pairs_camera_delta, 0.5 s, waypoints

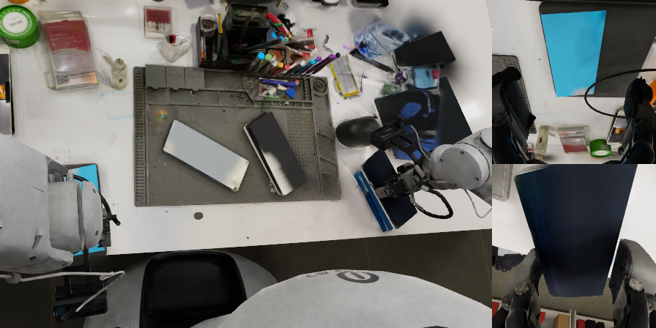R 314 48 920, -28 23 93, 84 -42 36, 68. L -277 109 675, -28 22 94, -95 9 -30, 89. Camera 856, 28 -22 -93

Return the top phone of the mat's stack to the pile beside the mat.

R: position x=+11 y=+13 z=+31 rotation rx=-0.2 ry=+0.2 rz=+0.4 grip=-16 | L: position x=+0 y=+0 z=+0 grip=+1
